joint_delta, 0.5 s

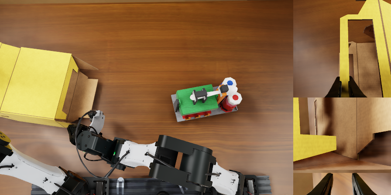R joints 73 126 67 30 14 87, 196 279 58, 47 74 -48, -11 -49 -87, 23. L joints 54 121 101 -45 36 53, 381 583 148, 69 -10 -72, -15 -99 -1, 9. Camera 28 21 917, 31 0 -95, -1 -100 0

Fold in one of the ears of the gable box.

R447560606458444459501 L502500501499500502491
